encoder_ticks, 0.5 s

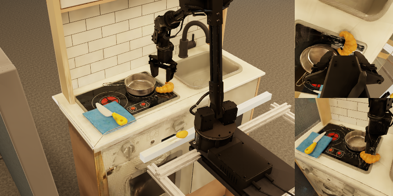R joints -10 13 21 1 55 57, 298 -55 59, -3 0 -100, -93 -37 3, 44. Camera -472 493 641, 69 -44 -58, -54 -84 0
1934,2200,2289,2057,2679,2701,44

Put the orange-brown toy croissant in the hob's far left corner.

1905,2186,2324,2060,2655,2743,45
